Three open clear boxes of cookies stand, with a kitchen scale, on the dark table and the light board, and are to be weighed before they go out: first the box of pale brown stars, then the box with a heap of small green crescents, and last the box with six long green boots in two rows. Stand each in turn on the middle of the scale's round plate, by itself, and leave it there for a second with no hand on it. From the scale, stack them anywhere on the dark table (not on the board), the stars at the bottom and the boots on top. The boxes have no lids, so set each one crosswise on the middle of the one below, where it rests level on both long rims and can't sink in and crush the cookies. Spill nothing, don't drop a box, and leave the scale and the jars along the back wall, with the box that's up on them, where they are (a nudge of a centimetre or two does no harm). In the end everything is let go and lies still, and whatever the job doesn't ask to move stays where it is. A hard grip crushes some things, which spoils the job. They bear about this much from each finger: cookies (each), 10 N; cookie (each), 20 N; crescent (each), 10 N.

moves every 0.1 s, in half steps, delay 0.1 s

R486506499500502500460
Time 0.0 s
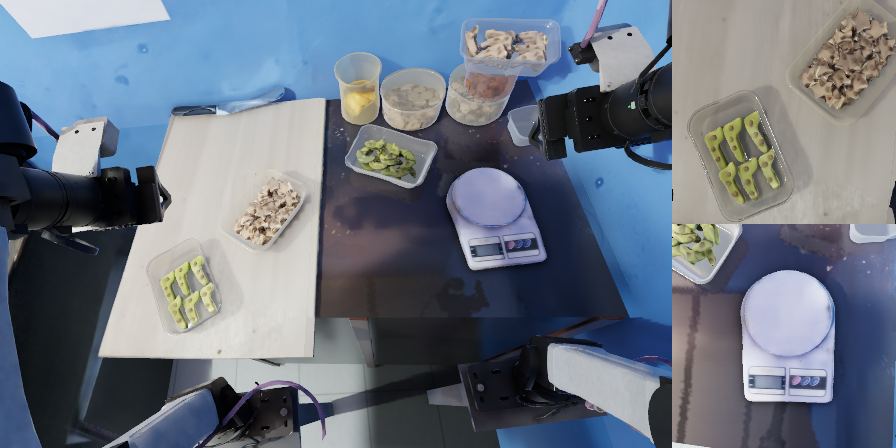C563 R565596330494587548599500513090 L419597312494588547599501512090

R470510501498502501460
R447520501498510504473
R430520503499516505494
R426520504500522507500
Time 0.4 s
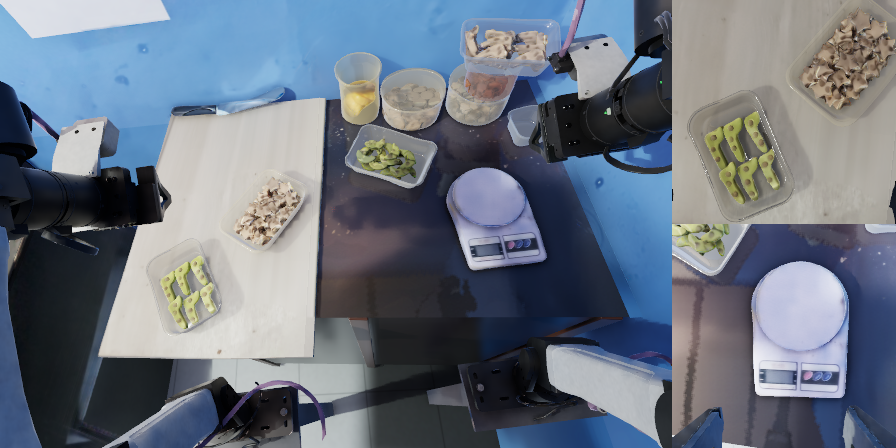C563 R557601329492590543599502514045 L419597312494588547599501512090

R428516507502528508500
R430518511503532510500
R429522513503534510500
R452518516502530508500
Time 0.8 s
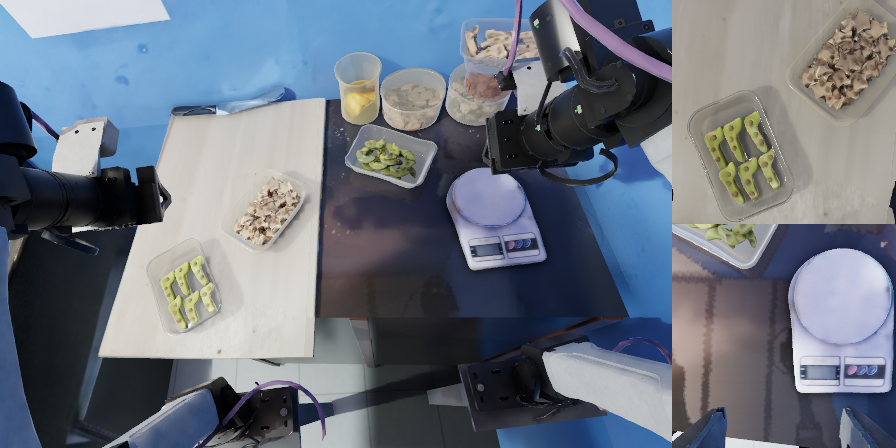C563 R544605328493591542600505507045 L419597312494588547599501512090

R450518517502530508500
R443518517502530508500
R427524514502530508500
R443520512502524508500
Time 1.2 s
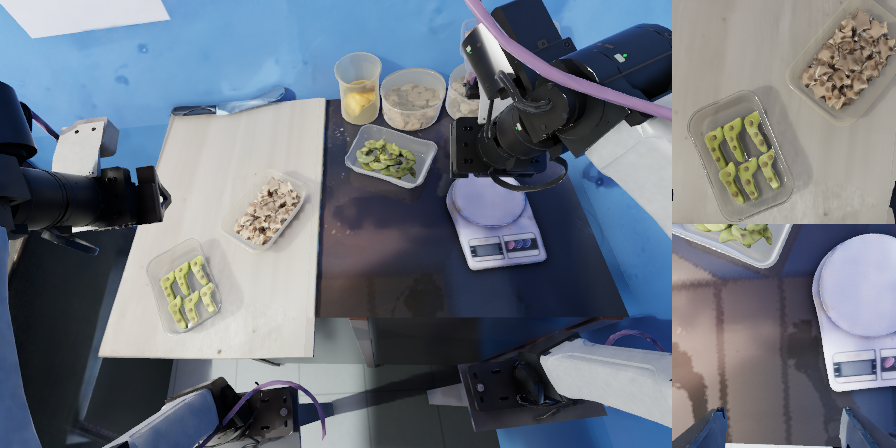C563 R533609328494591540600508498045 L419597312494588547599501512090

R445520516502526508500
R441518513503528510500
R425522514503528510500
R439514514505522509500
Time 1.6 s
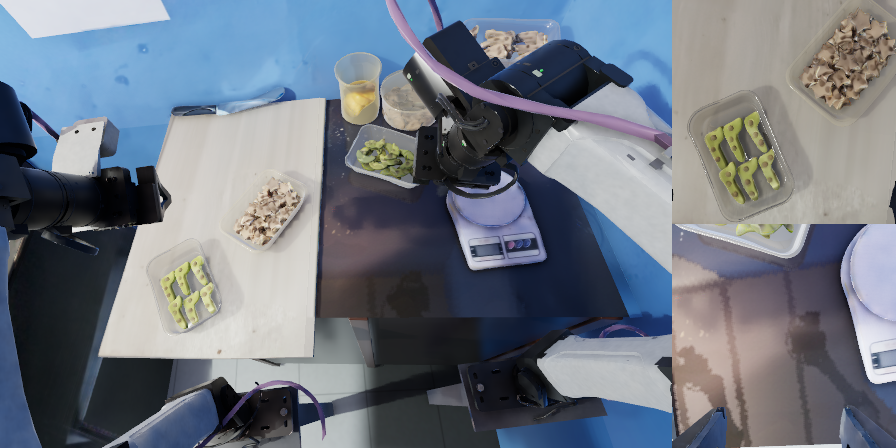C563 R523614328495593538599510489045 L419597312494588547599501512090

R438510517506524510500
R435506519509526511500
R419508519507528512500
R431504517509522511500
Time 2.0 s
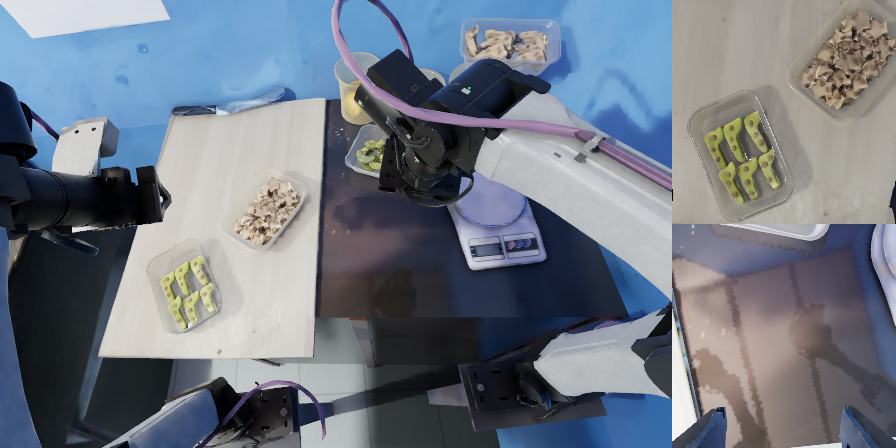C563 R513619328496593536597512480045 L419597312494588547599501512090

R435504519509524511500
R432504518509524511500
R416508519508524514500
R431506517507520512500
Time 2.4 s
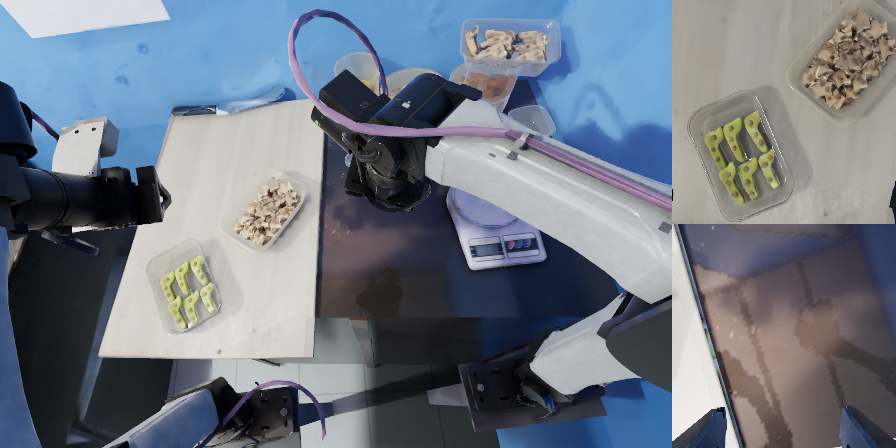C563 R502623329495593536595515472045 L419597312494588547599501512090

R435508515507522512500
R430506515507522512500
R414508515507524512500
R430508515508518509500
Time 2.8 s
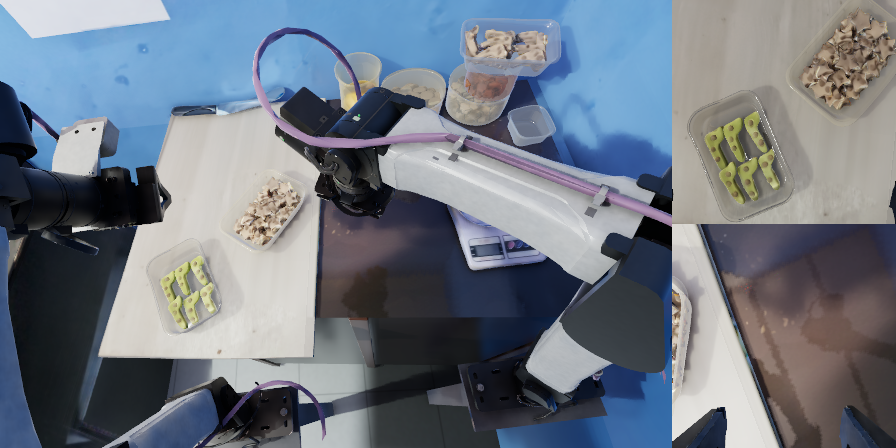C563 R491626329494593536591519464045 L419597312494588547599501512090

R432512514506520510500
R432512514506522510500
R416512514507524512500
R433510511508518509500
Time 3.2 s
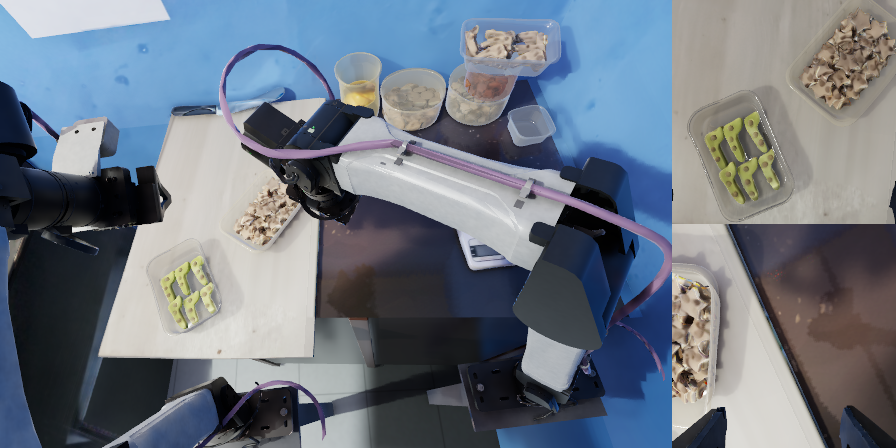C563 R479630330493593536587523457045 L419597312494588547599501512090

R442512508507518508500
R450508510507518508500
R446504515508516507500
R452508509507514505500
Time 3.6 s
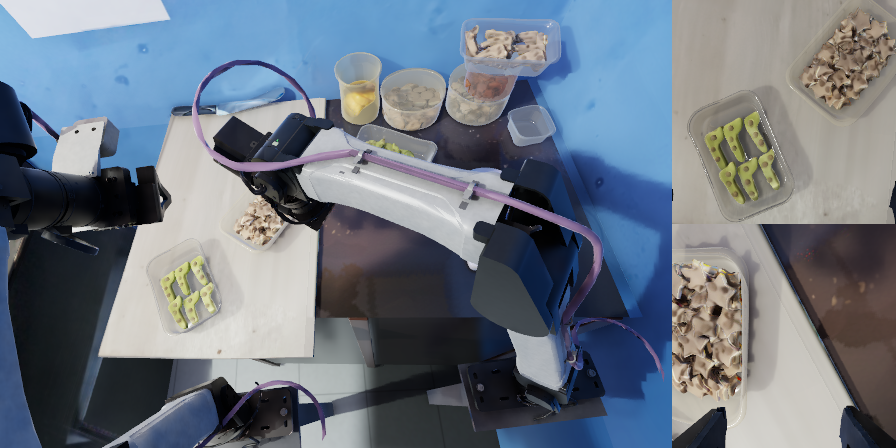C563 R470633330491593537583527451045 L419597312494588547599501512090

R462510506505512501500
R472506507505512501500
R477502509505508501500
R483502507504506500500
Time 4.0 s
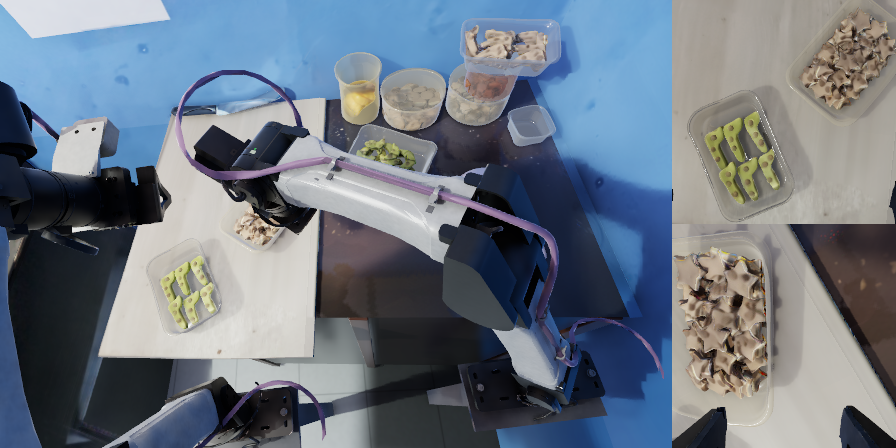C563 R465635330491592538580529448045 L419597312494588547599501512090

R482502506505506497500
R481504504505504497500
R481506504505504497500
R489506502504504495500
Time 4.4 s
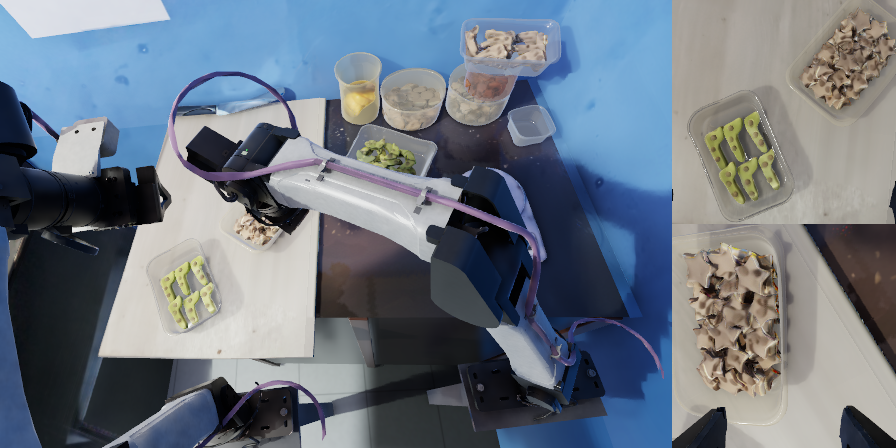C563 R462636330490592538579530447045 L419597312494588547599501512090

R494502506504504495500
R499498505504502495500
R500498504504502495500
R500498504505502497500
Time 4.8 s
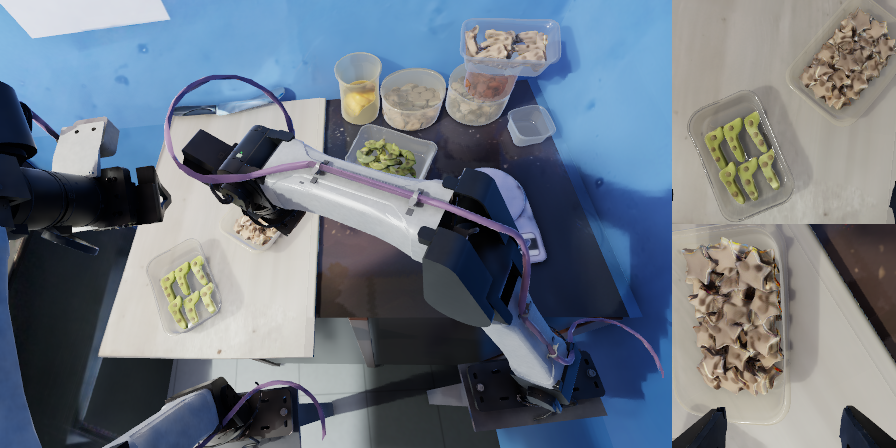C563 R461636330491592538579530446045 L419597312494588547599501512090

R500498504505502497500
hold
hold
hold
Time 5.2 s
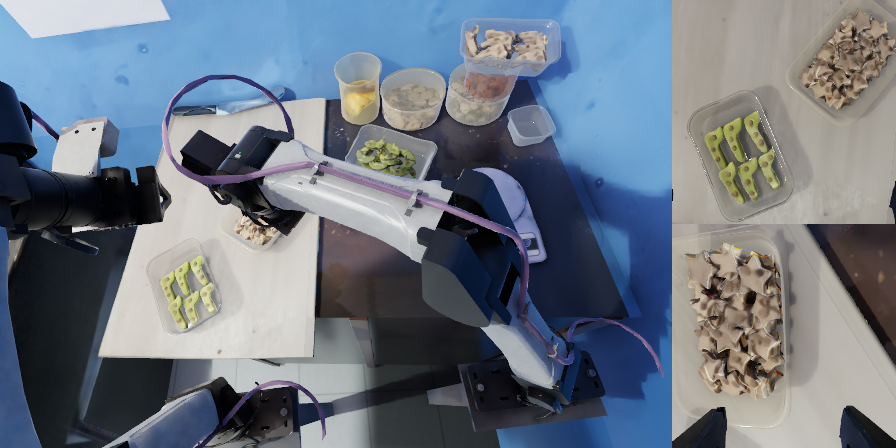C563 R461636331492591540579530446045 L419597312494588547599501512090

hold
hold
hold
hold
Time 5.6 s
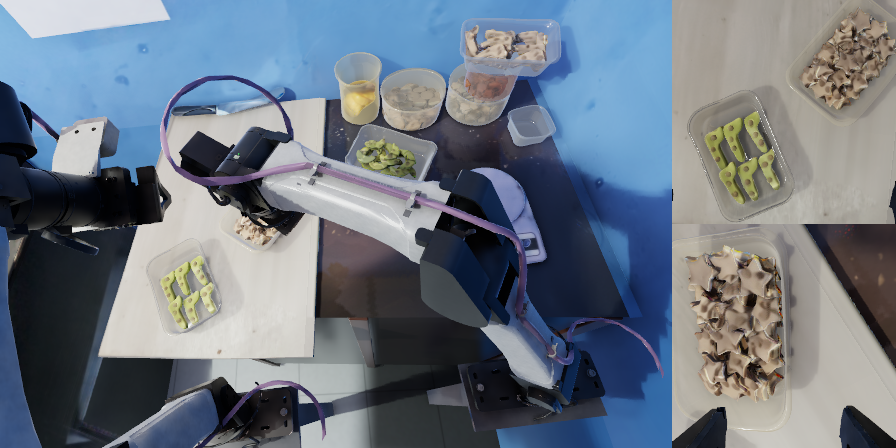C563 R461636331492591540579530446045 L419597312494588547599501512090

R498512504
R496524509
R490552519
R487576529
R488580528
R487586533
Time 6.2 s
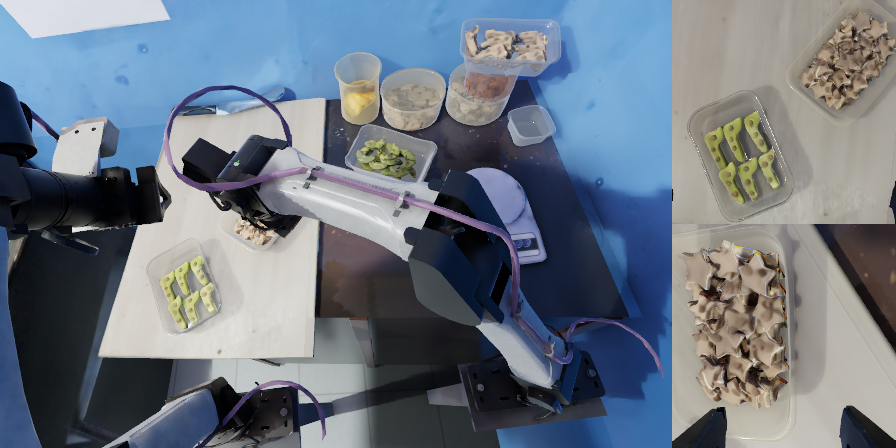C563 R459644333493591540579530446045 L419597312494588547599501512090

R487582538
R486574536
R485572530
R485564522
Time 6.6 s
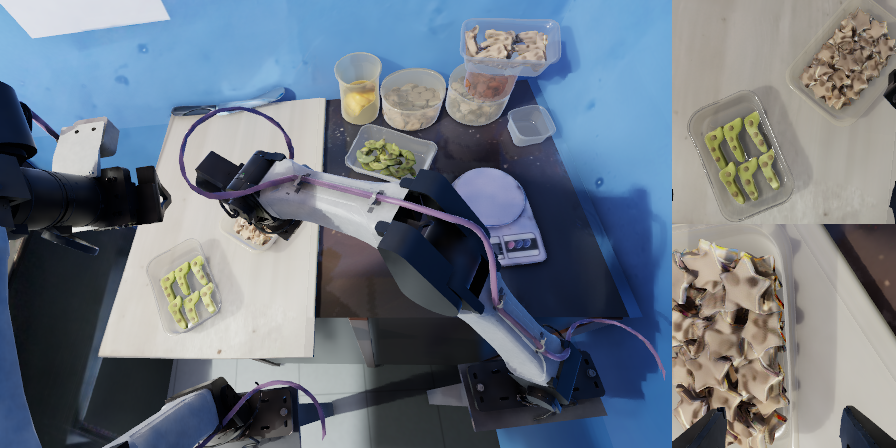C563 R457655337493591540578530446045 L419597312494588547599501512090

R488556519
R493548516
R496542514
R499536510
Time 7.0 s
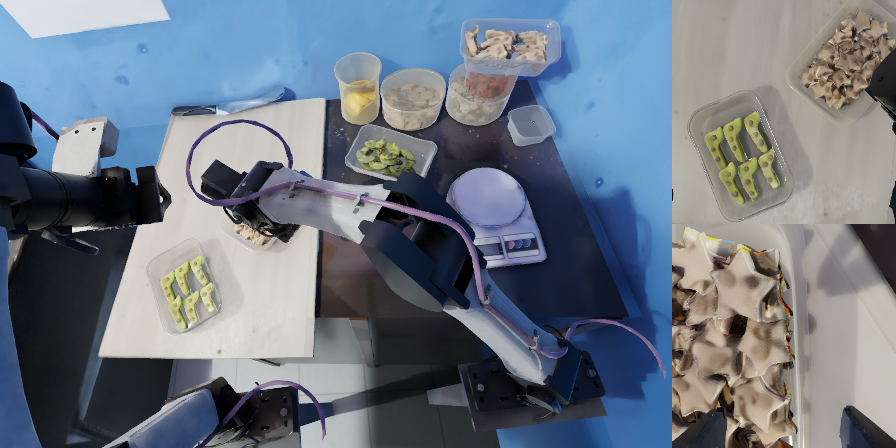C563 R454661339492591541578531446045 L419597312494588547599501512090

R501534509
R501534506
R501534506
R501534506
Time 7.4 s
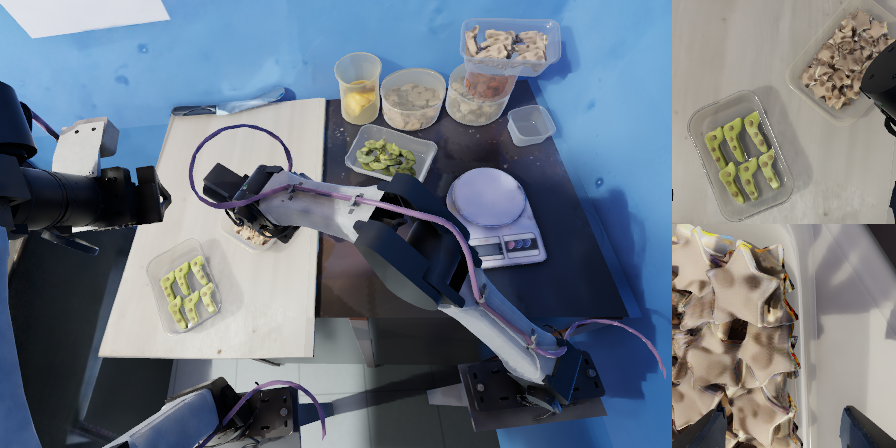C563 R454664340492591541578531446045 L419597312494588547599501512090

R501530506
R503524505
R503516505
R503512505
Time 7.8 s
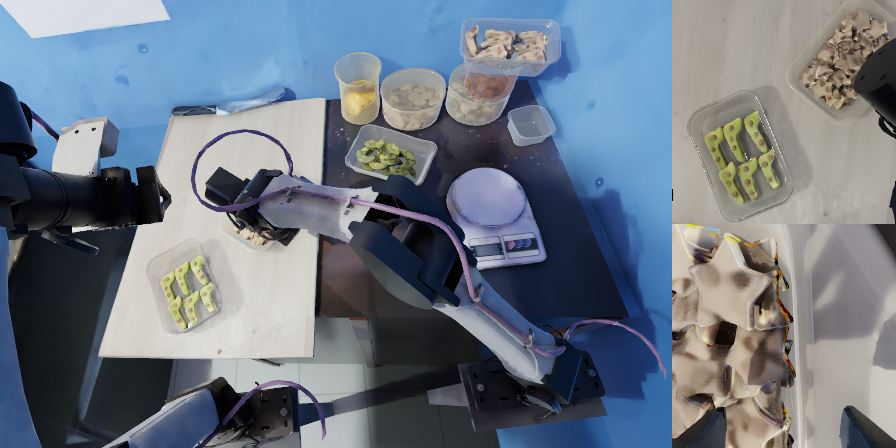C563 R453667340493591541578531446045 L419597312494588547599501512090

R505512504
R505512504
R506512503
R504512500
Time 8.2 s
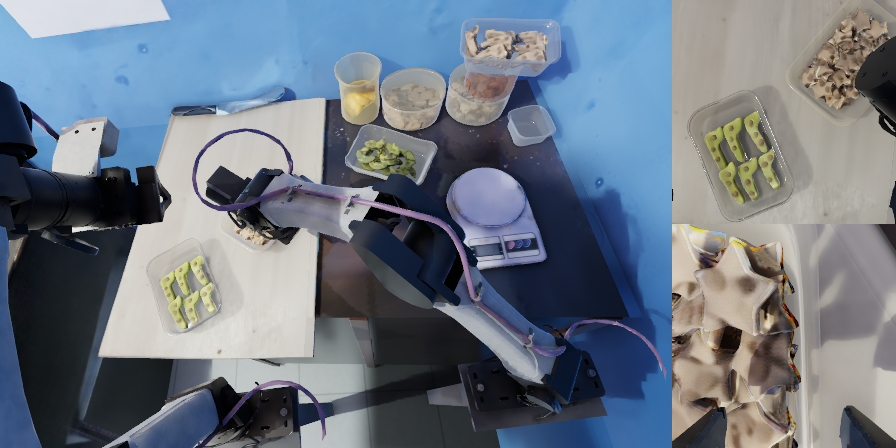C563 R454667341492591541579531447045 L419597312494588547599501512090

R502508496
R500504496
R498502497
hold
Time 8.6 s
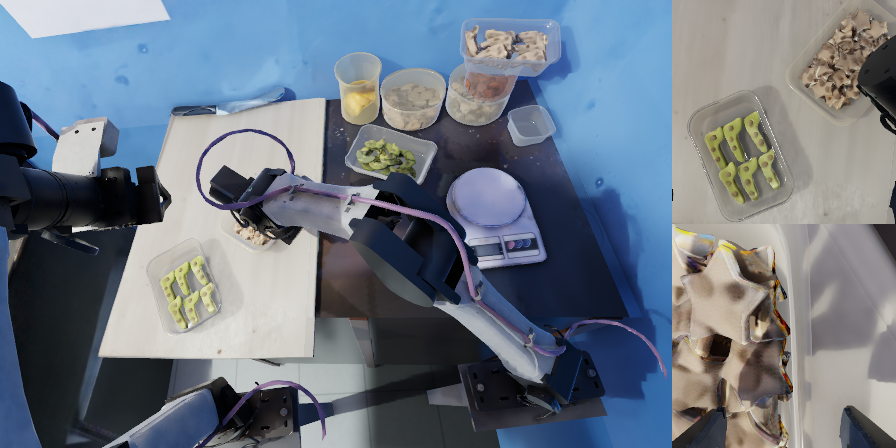C563 R454668341492591540579530447045 L419597312494588547599501512090

hold
hold
R500500500500500500460
R500500500500500500460
R500500500500500500476
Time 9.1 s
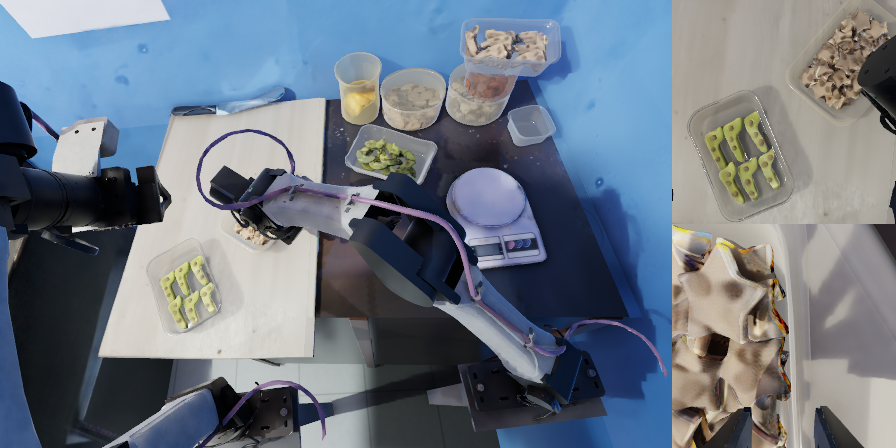C563 R454668341492591540579530447003 L419597312494588547599501512090

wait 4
R500498500
R500486500
R500474500
R500454500
R498436501
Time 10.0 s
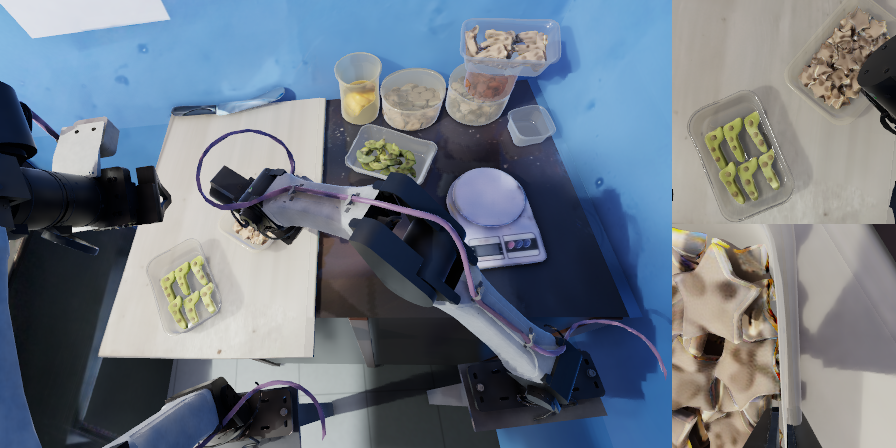C563 R455668340493592539580529447003 L419597312494588547599501512090

R497438502
R491446508505502504498
R490456510506502506498
R488460511507502508498
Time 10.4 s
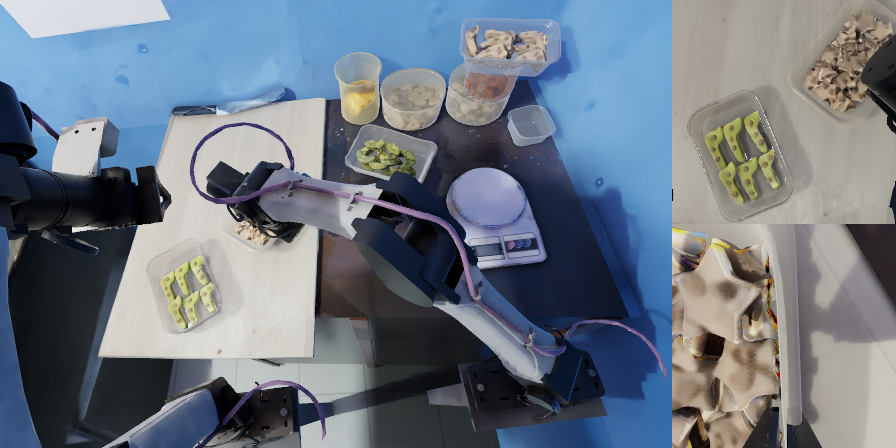C563 R456665339496593536581524446003 L419597312494588547599501512090

R485460513508502509498
R483462514509502511498
R483462514508502509498
R486468512508502509498
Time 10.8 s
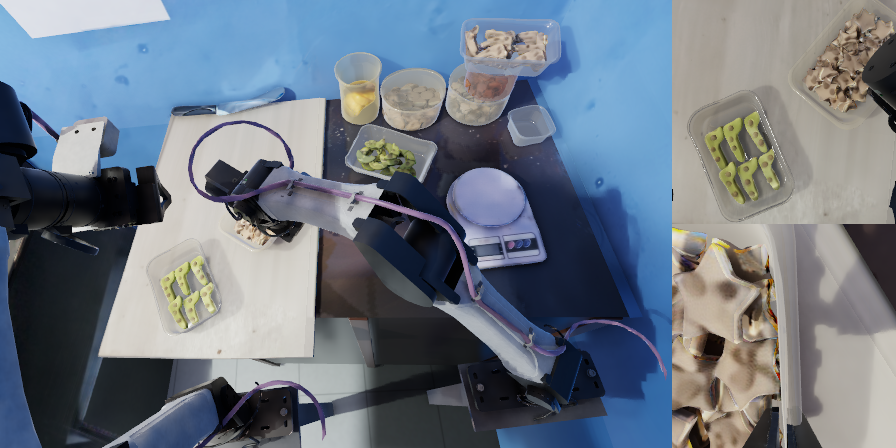C563 R455664340495593537580525446003 L419597312494588547599501512090

R490472510507502508498
R497482506505502504498
R499484505
R498484504
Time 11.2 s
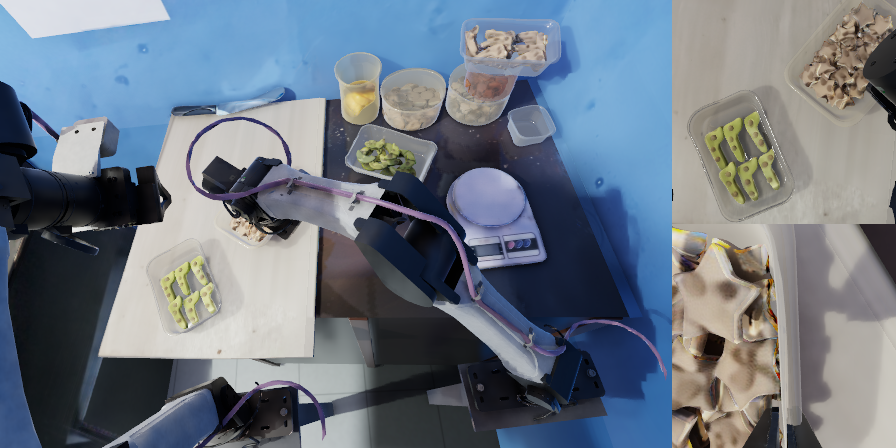C563 R454663340494592538580527446003 L419597312494588547599501512090

R499484503
R499484503
R500486504
R499488503
R500492500
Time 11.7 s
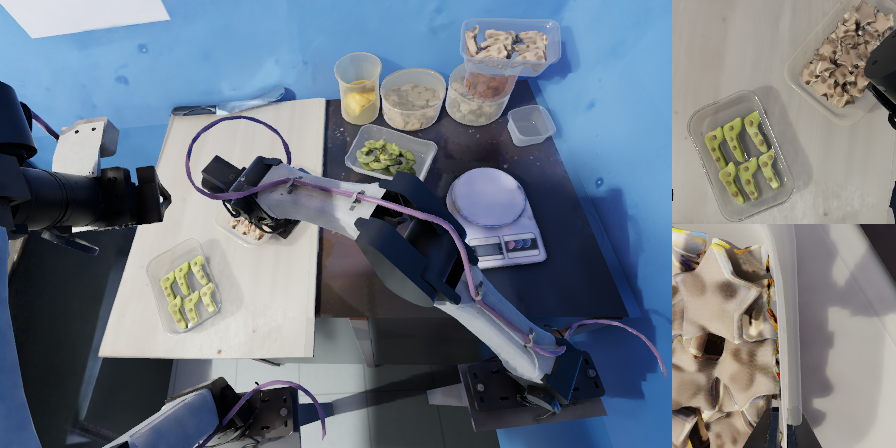C563 R454661341493592539579529446003 L419597312494588547599501512090

hold
hold
R503504498
R503506498
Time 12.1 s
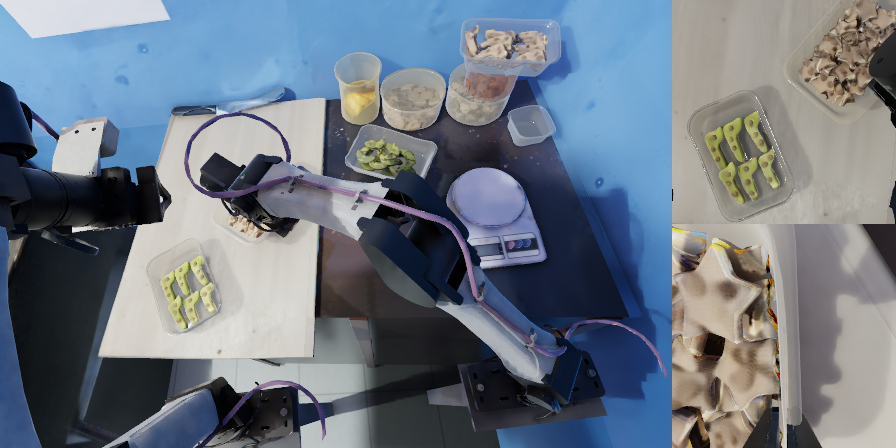C563 R454660341493591540579530446003 L419597312494588547599501512090

R503506498
R503504498
R502504499
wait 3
R514500501
R531498501
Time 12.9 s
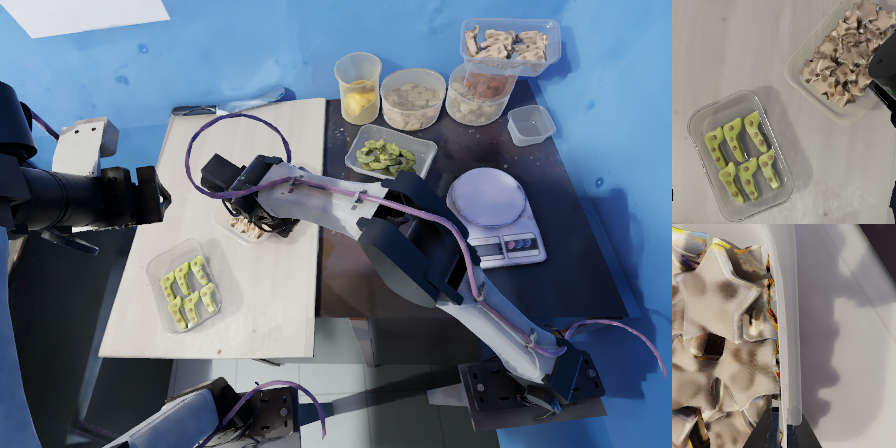C563 R454661341493592540579529446003 L419597312494588547599501512090

R557494502
R572486509
R574482515
R570480517503496505498
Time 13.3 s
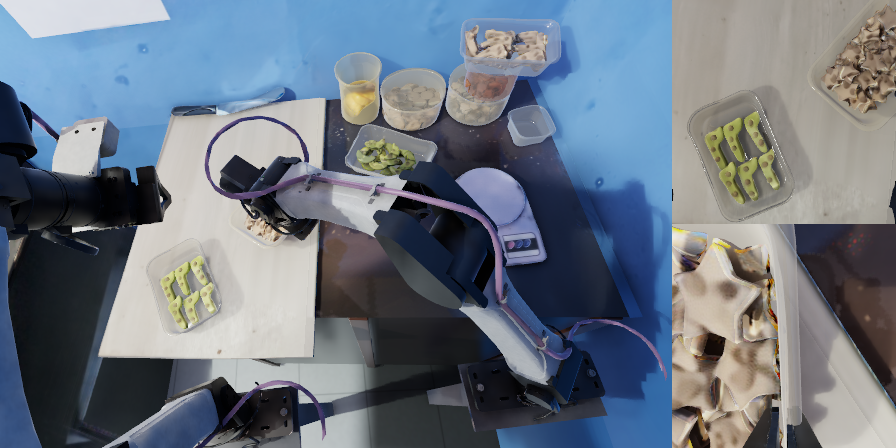C563 R467660340496592539579527444003 L419597312494588547599501512090

R566486515501494506498
R568492509500492504498
R541498506499492505498
R541498506499490505498
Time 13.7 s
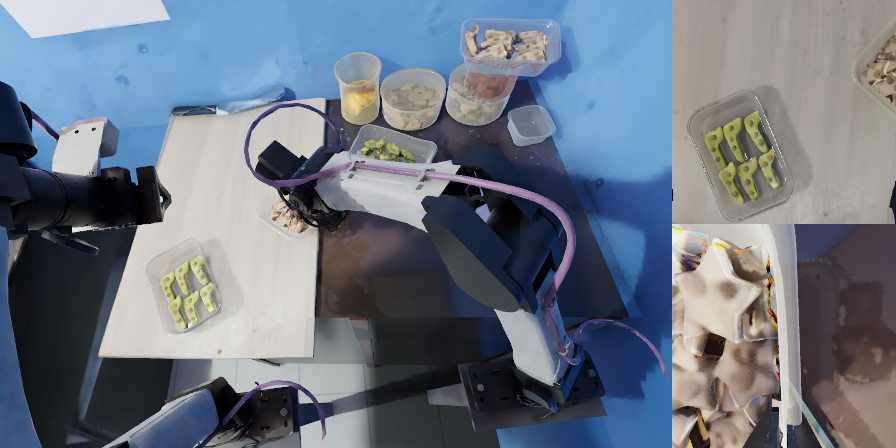C563 R481657342496591540578528444003 L419597312494588547599501512090

R545498506499490505498
R565500501498490504498
R546498503498492504498
R546496508498492504498
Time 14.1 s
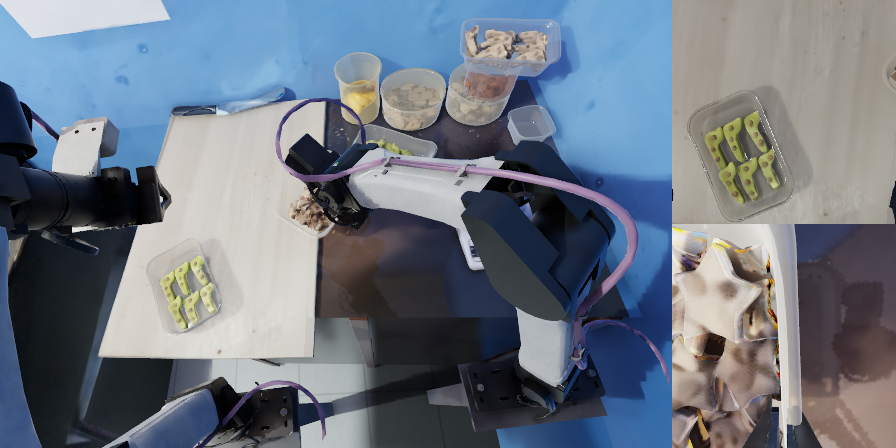C563 R492656342496591540578528444003 L419597312494588547599501512090

R546498508499492505498
R564502502496490505498
R547504501495492503498
R547502505498492504498
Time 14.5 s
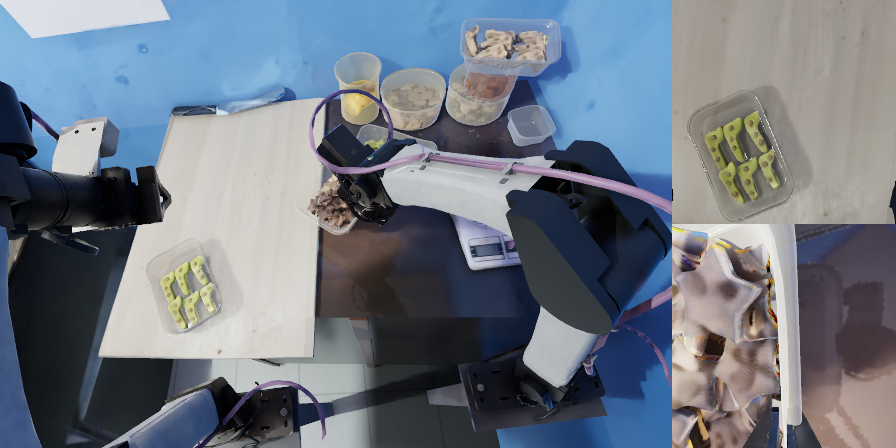C563 R503654343496591540578529444003 L419597312494588547599501512090

R547502505499490505498
R563506501496488505498
R543504503496490505498
R543504507498490504498
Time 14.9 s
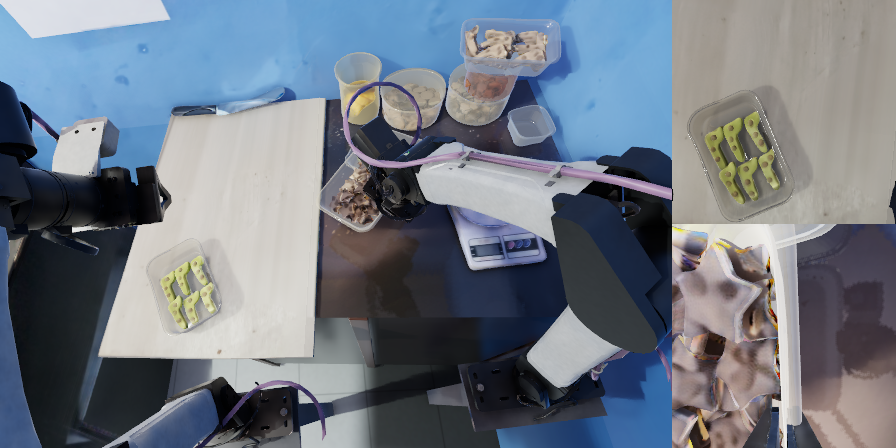C563 R515653344496591540577529443003 L419597312494588547599501512090

R545506506498488504498
R561508502496488505498
R543508503496490505498
R545506506499488505498
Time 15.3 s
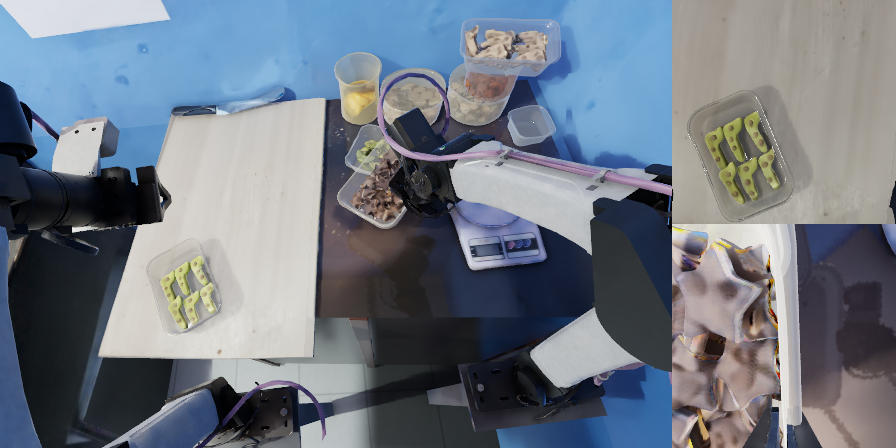C563 R526653345496591540577529442003 L419597312494588547599501512090

R545506506499486505498
R558508504497486506498
R542508505497488506498
R541508506497488506498
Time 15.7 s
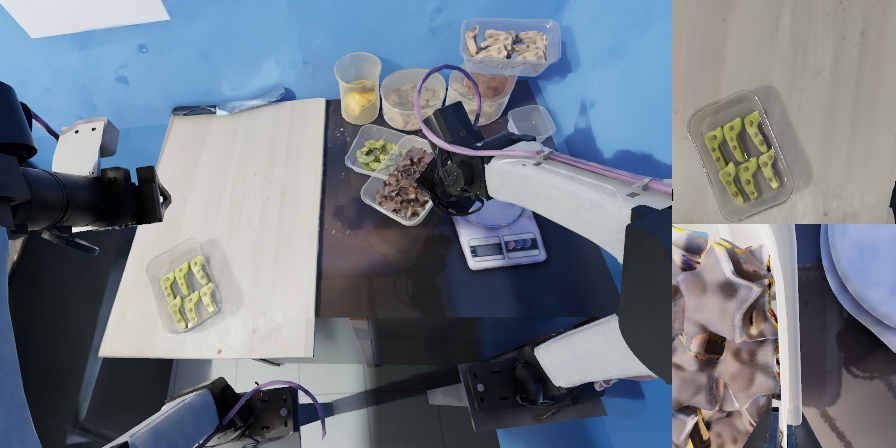C563 R538652345496591541576529442003 L419597312494588547599501512090

R542510505497486506498
R556510505497484506498
R540508505497486506498
R539508507500486507498
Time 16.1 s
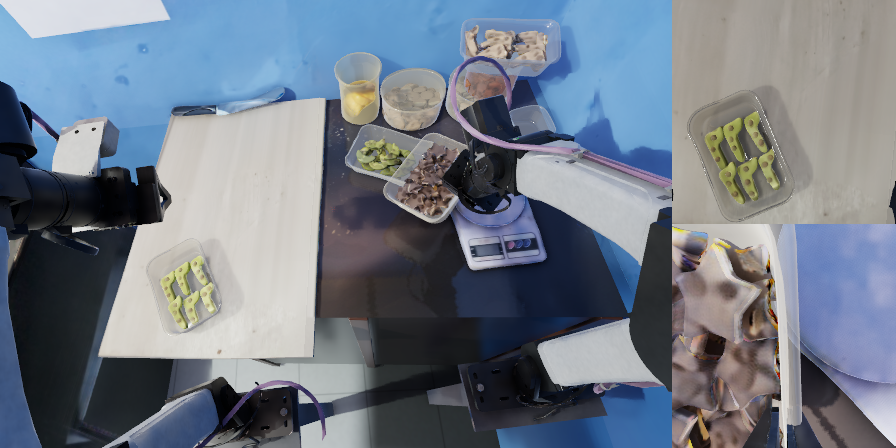C563 R549652346497591540576528442003 L419597312494588547599501512090

R541510506498484508498
R554510506499484510498
R540510505498486508498
R537512504498484508498
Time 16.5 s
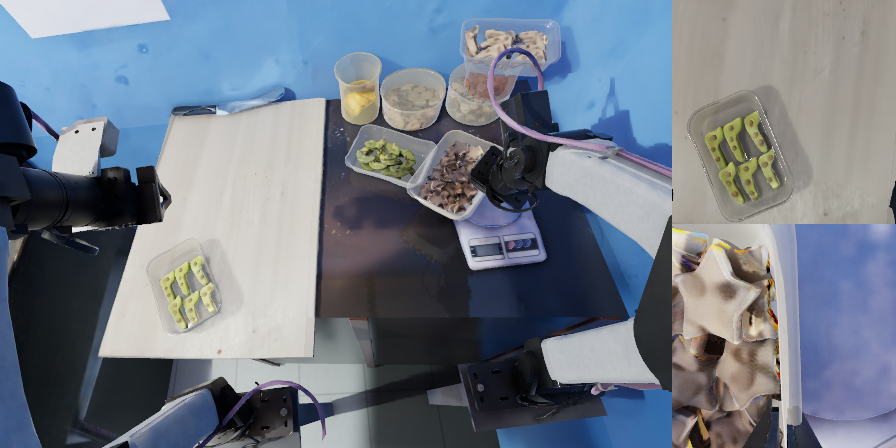C563 R561652346498592540576528441003 L419597312494588547599501512090

R538514506499482510498
R548516507497482511498
R538516506499486510498
R524528509497484511498
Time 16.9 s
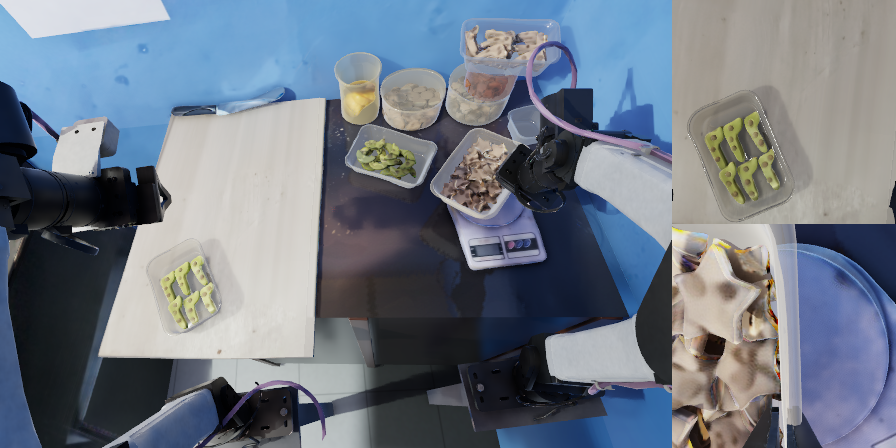C563 R572652346499591541576527442003 L419597312494588547599501512090

R510538510498482513498
R508544514496484514498
R510544513498486513498
R504542511498488513498
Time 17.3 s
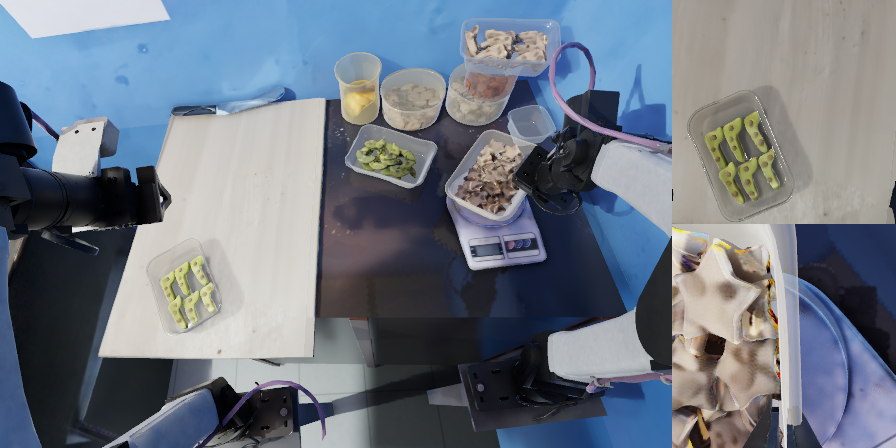C563 R577655346498592540578527443003 L419597312494588547599501512090

R497536511498486513498
R487538510498488513498
R481542507497488515498
R476544507497488515498
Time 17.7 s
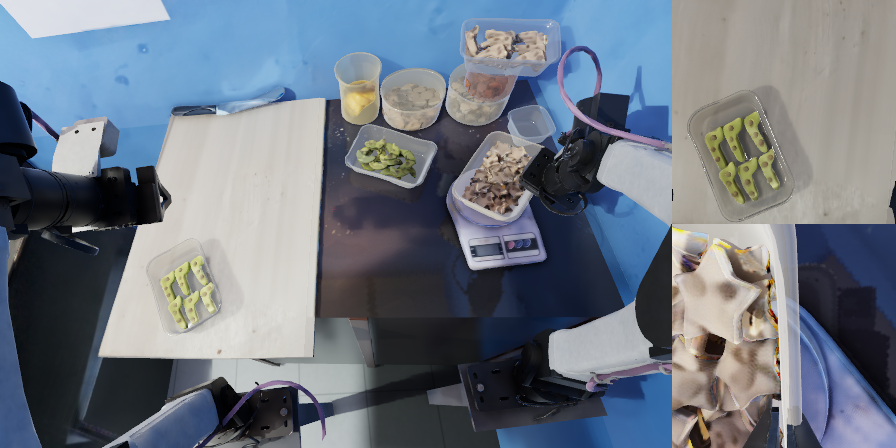C563 R579657347498591541579527445003 L419597312494588547599501512090

R477546504497490515498
R477546504496490514498
R478540506496490514498
R478534506496490514498
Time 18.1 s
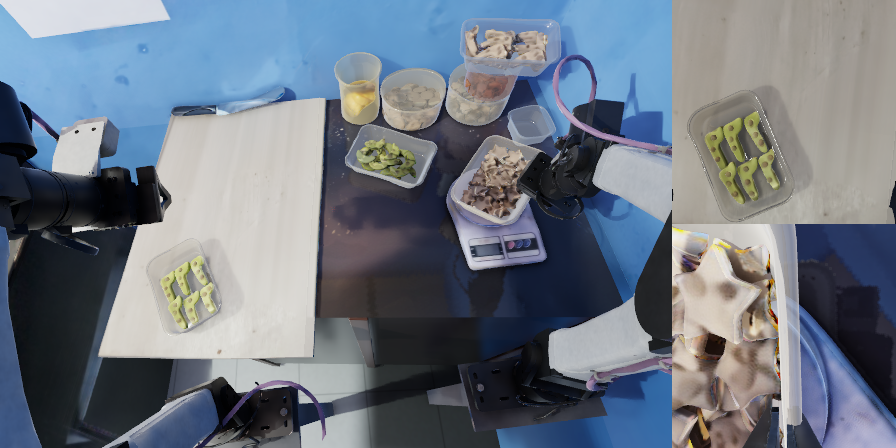C563 R579660347497591540579527445003 L419597312494588547599501512090

R478528506497492515498
R478526506497492515498
R477526504497492515498
R478528501496492514498
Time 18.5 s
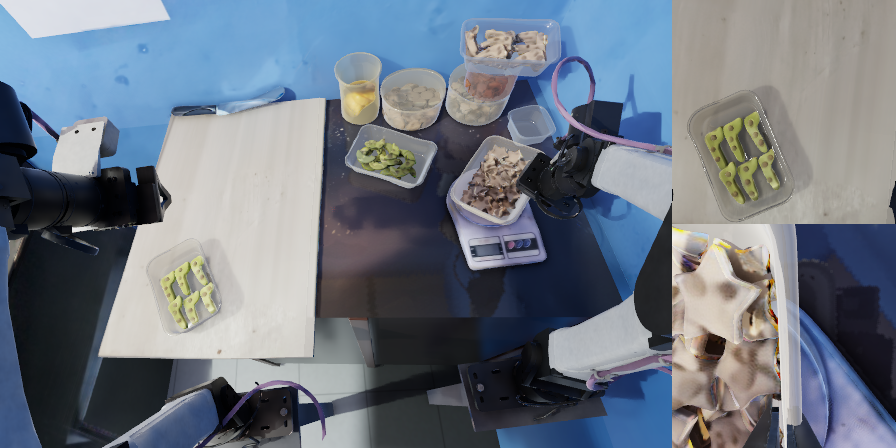C563 R579660348497591541579527445003 L419597312494588547599501512090

R479524500496492514498
R484514500499494510498
R489504502500496507498
R494500501
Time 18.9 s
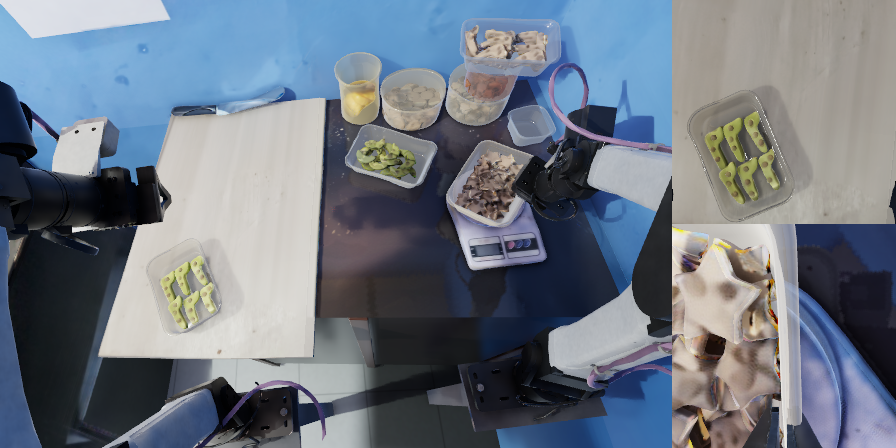C563 R577663348491591539579531447003 L419597312494588547599501512090

hold
hold
hold
hold
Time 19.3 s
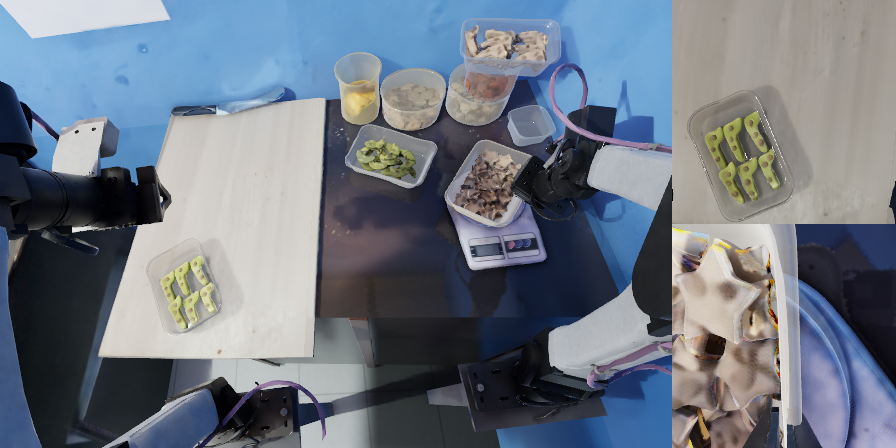C563 R576664348489591539579531448003 L419597312494588547599501512090

R502502499
R502504499
R502506499
R502506499
R503508501
R502510499
R502510499
R501512497
R501512497
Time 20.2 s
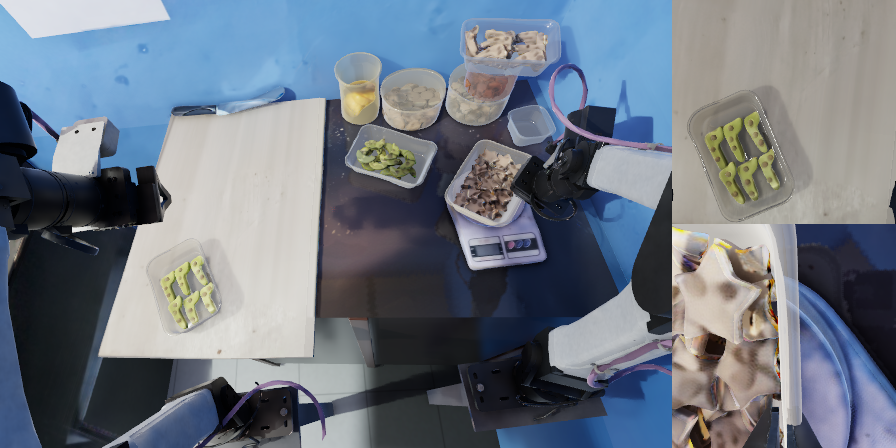C563 R576664348489591540579532448003 L419597312494588547599501512090

R500500500500500500498
hold
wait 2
R500500500500500500540
R500500500500500500540
